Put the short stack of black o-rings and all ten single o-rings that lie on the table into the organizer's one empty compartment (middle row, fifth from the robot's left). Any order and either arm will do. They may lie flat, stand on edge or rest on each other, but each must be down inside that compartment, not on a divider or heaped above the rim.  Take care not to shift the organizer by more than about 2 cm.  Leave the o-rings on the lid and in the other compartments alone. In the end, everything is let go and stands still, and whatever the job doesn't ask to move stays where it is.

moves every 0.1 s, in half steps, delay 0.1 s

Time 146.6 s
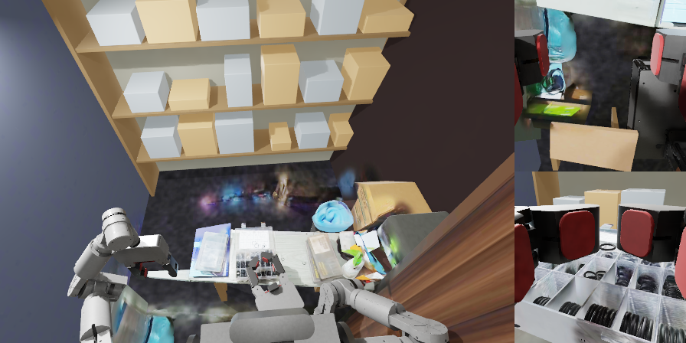C550 R496800372458505591591501542002e564748316 L393781347500600499600500503106e358718315

R494508501e524522500
R494508501e530526502
R498510503
R496506502
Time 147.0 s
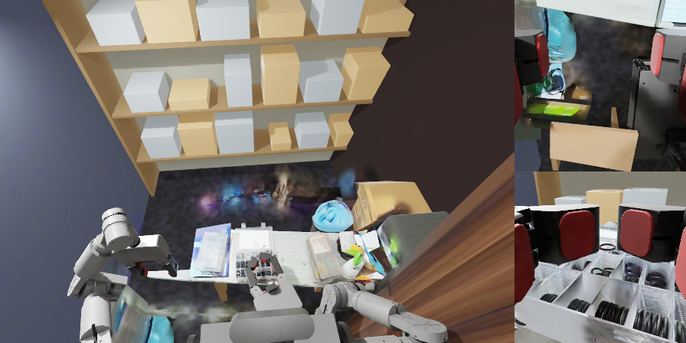C550 R495802373458505591591501542002e567751316 L393781347500600499600500503106e358718315

R497504500
R498504499e523520499
R500502500500500500535e527522500
R500500500500500500535
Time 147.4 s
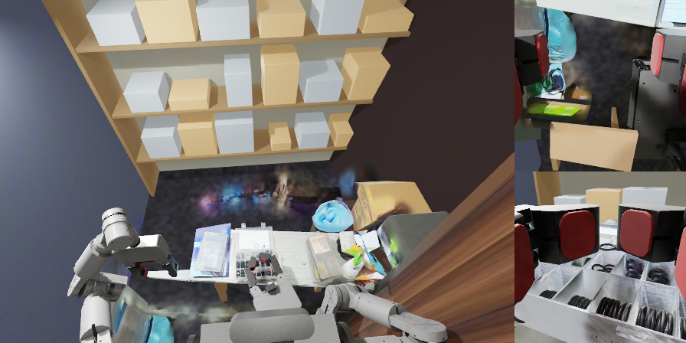C550 R494802373458505591591501542017e569753316 L393781347500600499600500503106e358718315

R500500500501500498507
hold
R500488500500500500540e517506507
R500478500500500500540e521504512
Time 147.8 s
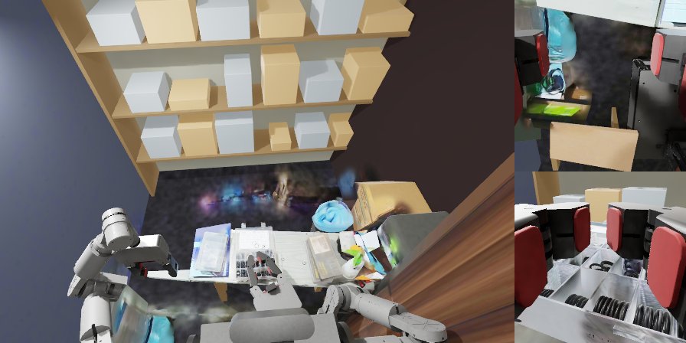C550 R494802373458505591591501542070e571754316 L393781347500600499600500503106e358718315

R500484500500500500537
R500496500500500500540
R500500500500500500513
hold
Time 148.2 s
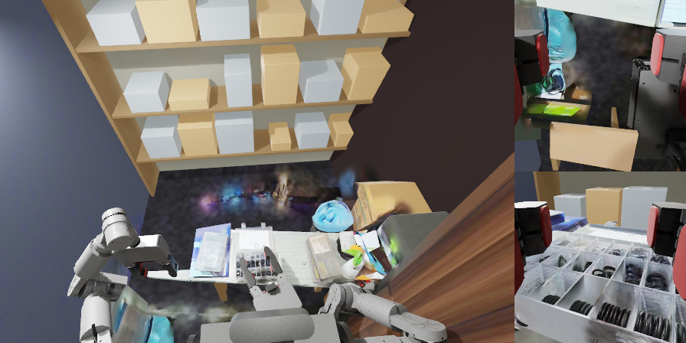C550 R494800372458506591591501542102e573755317 L393781347500600499600500503106e358718315

R500500500500500500505
hold
hold
R494494498500496503500e501496506
R475480490500488507500e498484516
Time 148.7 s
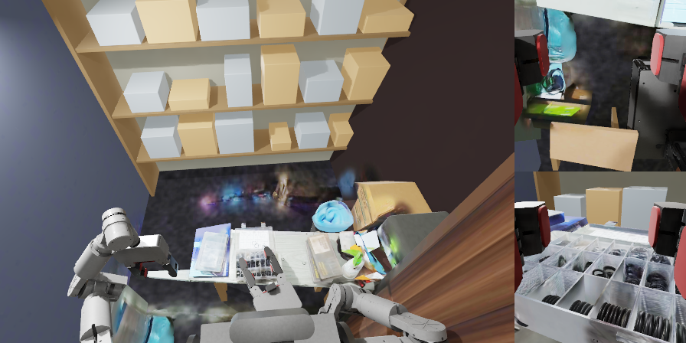C550 R494800372458506591591501542106e573754318 L393781347500600499600500503106e358718315

R455464481501478513500e494466530
R443456470498468516500e492448539
R442456457494460515500e493432549
R456462452492454511500e492418553
